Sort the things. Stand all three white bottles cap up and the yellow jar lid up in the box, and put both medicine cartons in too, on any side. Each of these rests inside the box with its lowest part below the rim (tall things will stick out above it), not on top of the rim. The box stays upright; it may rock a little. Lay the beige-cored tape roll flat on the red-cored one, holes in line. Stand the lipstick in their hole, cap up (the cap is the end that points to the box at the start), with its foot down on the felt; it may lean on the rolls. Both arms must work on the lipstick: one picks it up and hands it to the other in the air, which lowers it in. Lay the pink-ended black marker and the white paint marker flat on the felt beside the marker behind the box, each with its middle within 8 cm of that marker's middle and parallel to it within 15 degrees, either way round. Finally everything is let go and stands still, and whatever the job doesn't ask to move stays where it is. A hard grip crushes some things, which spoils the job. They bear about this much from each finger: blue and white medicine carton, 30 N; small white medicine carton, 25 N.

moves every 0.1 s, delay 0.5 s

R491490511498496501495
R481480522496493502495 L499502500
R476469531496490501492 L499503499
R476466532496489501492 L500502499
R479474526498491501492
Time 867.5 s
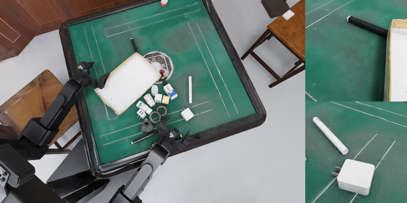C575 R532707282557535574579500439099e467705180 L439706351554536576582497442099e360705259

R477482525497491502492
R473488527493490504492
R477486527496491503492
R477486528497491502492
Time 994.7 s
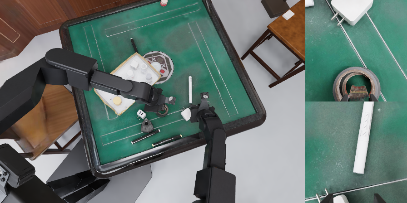C575 R551712305487578561599510509031e546639210 L514706300549587490479500402017e418646330

R497510512 L500508500
R504506507 L500505500
R506504502 L499505500
R505502501 L499506500
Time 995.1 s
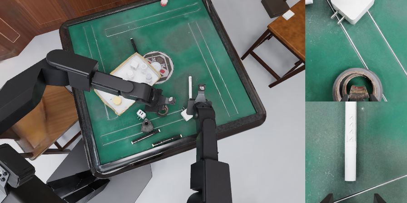C575 R550713310501586551600502495031e545638215 L514708300549586490479500402017e419648330

R505501501 L499507500
R505501502 L499509499
R505502501 L500508499
R502501502 L500508500
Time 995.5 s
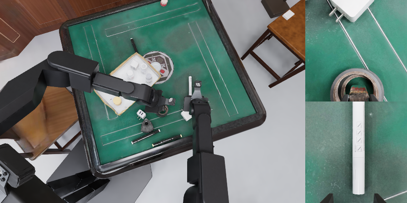C575 R548715313501587550600501496031e543640219 L514711300549587490479500402017e419649329

R500500502 L499508501
L499508501
L499505500
L500502500
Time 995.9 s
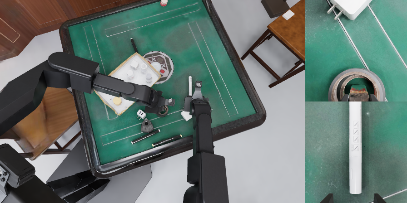C575 R549715313502587550600500495031e543640219 L514713300549586490479500402017e419650328

hold
hold
hold
L500500500500500500540
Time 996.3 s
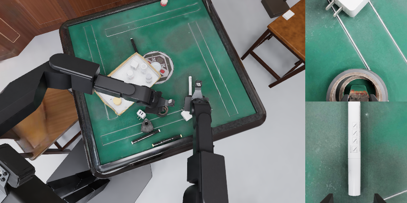C575 R549716314502587549600500495031e543640220 L514716301549587490480500402017e419651328

L500500500500500500540
L500500500500500500540
L500500500500500500536
L500500500500500500524
L500500500500500500510
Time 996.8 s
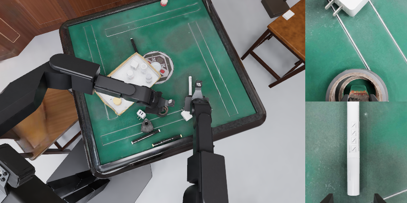C575 R549716313502587549600500495031e543640220 L514716300549587490480500402023e419651328

hold
hold
hold
hold
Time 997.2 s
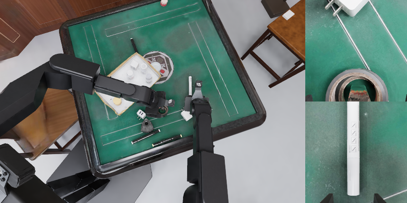C575 R549716313502587549600500495031e543640220 L514716300549587490480500402079e419651328

L500499502501504501500
L501499504502508503500
L501503507503511504500
L502505510503512505500
L502507511503506504500
L501510509502501502500
L499509503
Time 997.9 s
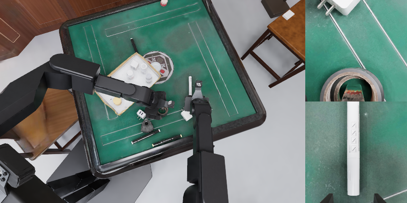C575 R549716313502587549600500495031e543640220 L513717299547587487474499403084e420651327

L499508503501501501500
L500506502
L500504502
L500504501
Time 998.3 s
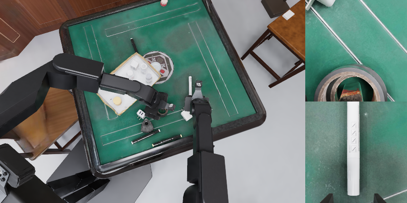C575 R549716313502587549600500495031e543640220 L513721299539590482461499408084e424648326

L499507501
L499507500
L498507499
L499505499
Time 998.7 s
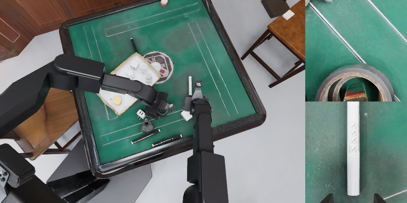C575 R549716313502587549600500495031e543640220 L513724300539591483460500409084e425648325

L500503500
L499502500
L499502500500500500495
L499501500500501500495
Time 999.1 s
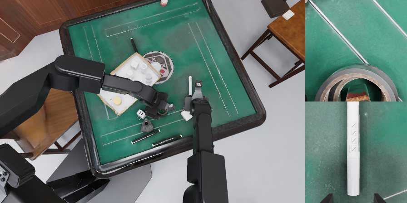C575 R549716313502587549600500495031e543640220 L513725301539591483460500408084e426649325

L499502500500500500492
L500501501500500500492
L499501500500500500492
L500500501500500500492
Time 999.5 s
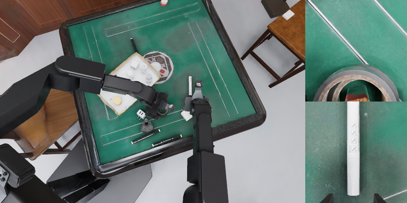C575 R549716313502587549600500495031e543640220 L513726300539591483460500408084e426649324

L500500499500500500492
L500500500500500500492
L500500499500501500494
L500500500500500500495
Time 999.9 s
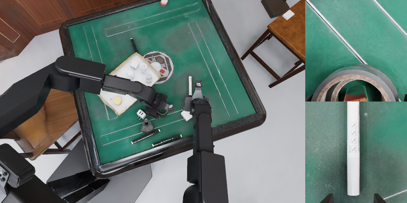C575 R549716313502587549600500495031e543640220 L513726300539591483459500409072e426649324

L500500501500500500495
L500500500500500500495
L500500501500500500506
hold
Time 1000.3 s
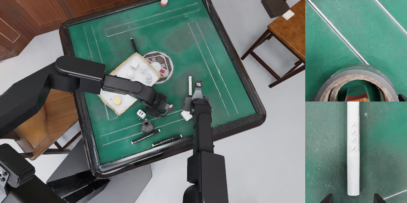C575 R549716313502587549600500495031e543640220 L513727300539591483459500409062e426649324

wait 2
R500508505
R500516509
R498522512 L500500500500500500517
R496526510499499501500 L500500500500500500517
R499526507 L500488506500499500512
R503523506 L499476511500498499500
R503517504 L499466509
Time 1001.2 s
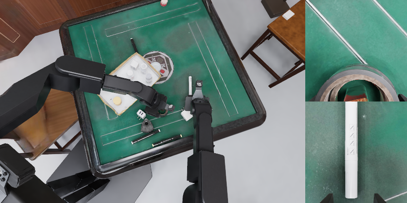C575 R550716315503586550600500495031e542640221 L513727300539591483459500409062e426649324

R501513502 L498461510
R500509501 L498457509
R499508500 L497456504500499499500
R497506499 L493457498499494500495
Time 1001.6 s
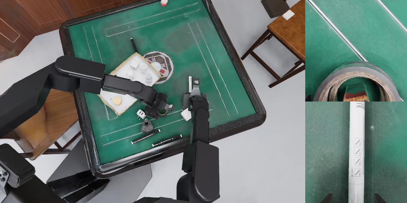C575 R549725320501586551600500497031e538644229 L512726300537591482460499408078e425648325

R496505499 L490458493499489500495e481499511
R496504499 L491471490498494499492e484503507
R496504499 L488476482497494498492
R496504499 L478484479497489503492
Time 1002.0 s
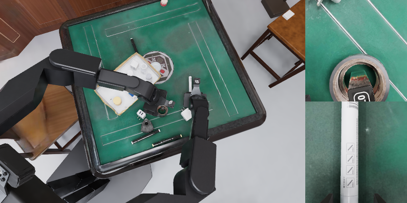C575 R551727322502586551600500496031e537646232 L511713302537591483462498408078e421644329

R496503499 L477483474495492502492
R497502500500500500495 L481483470495493500492
R498500501500500500495 L480485470496491501492
R498500501500499501492 L479486467497493501492
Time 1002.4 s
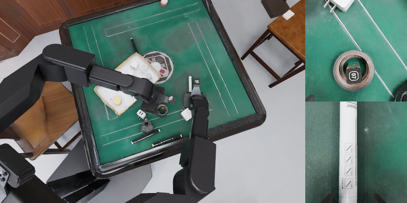C575 R551727322502586551600500496031e536646232 L509700300539592488475498403069e418642332

R498500501500500501492 L478492466497493501492
R501500500500501500492 L476498465497491501492
R501499499500500500492 L476502463497494502492
R501500499500500500492 L477507461496494502492e511508490
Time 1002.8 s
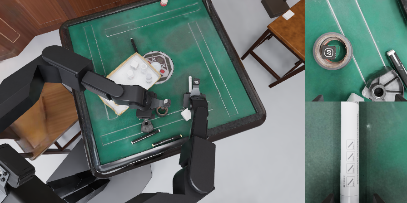C575 R550729321502587550600500495027e536646232 L501695291536593491495493400055e416646332

R502500499500500500494 L479510466497490501492e514508488
R501500499500500500495 L481510470498494502495
R502500499500501500495 L484516472497494501500
R502500499500501500506 L486522478497489502500
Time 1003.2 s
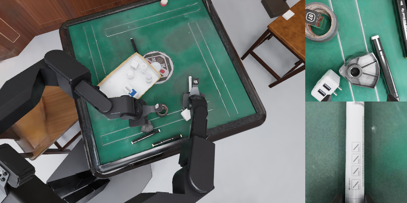C575 R549729322502587550600500496016e536646233 L493694283534594495511491401043e417649330

L486524479497491503500
R503492500 L493520483498495502500
R504486501501501500500 L497516491498496501500
R506483501 L499515495499496500500
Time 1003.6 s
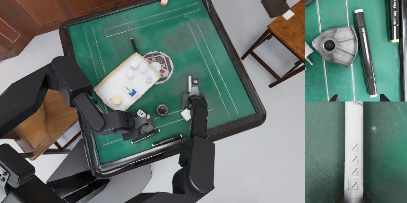C575 R549729322501587550600501496014e536646233 L486699274532595498526489404033e421654325

R504481502 L500511497
R502480505 L501505497
R498481507 L502503498
R497483507 L502502498
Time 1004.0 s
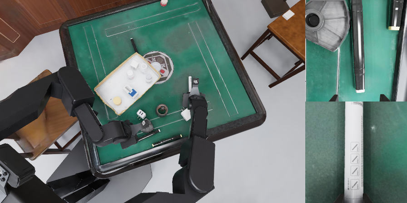C575 R549728321502587549600500496014e536646233 L482708267529596498538487408033e422662320

R499483506 L501503498
R501482505 L502502498
R501482505e504498493 L502502498
R502485504e503499493 L502501498
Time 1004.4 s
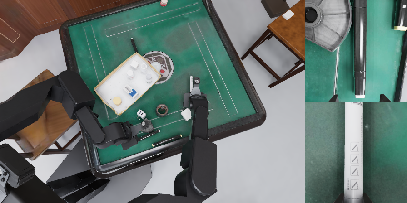C575 R550725321503587548600499495014e537644231 L482712267529596499541486410033e421666318

R501489504503501500500 L501500498
R501496500 L501499498
R501496499 L501499498
R502497499 L501499498
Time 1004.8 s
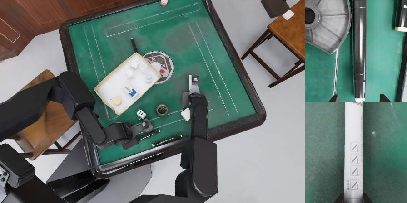C575 R548723322502587549600500496014e538644231 L482713266529596499541487410033e421666317

R502496500 L501499498
R502497500 L501498499
R501498500
hold
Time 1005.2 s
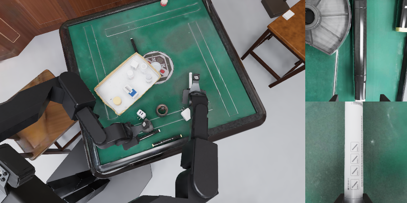C575 R548720323502586550600500495014e538643230 L482714266529596499541487410033e421667317

hold
hold
hold
L503508499
